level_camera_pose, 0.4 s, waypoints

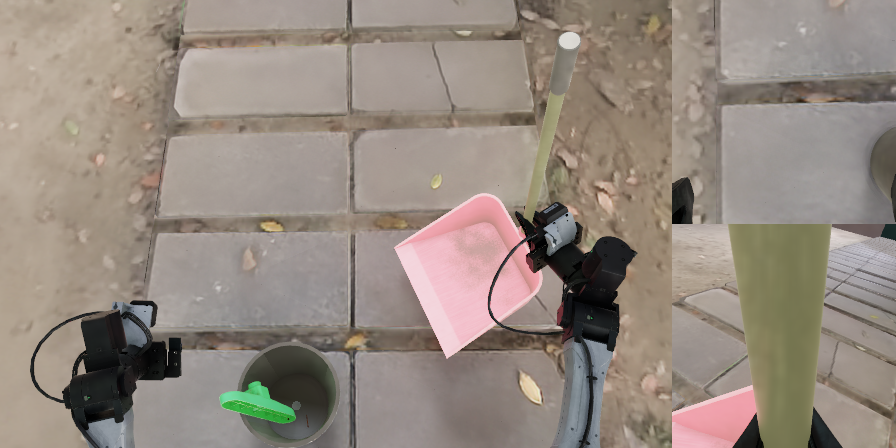R 323 996 491, -48 17 86, 84 -21 51, 16. L -356 1099 279, 1 88 48, 100 -1 -1, 98. Camera 1420, -2 90 43, 100 2 0
R581749373452517586584479551016 L411775320501588548600499499098

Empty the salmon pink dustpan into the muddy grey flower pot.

R604768385454514588589497546000
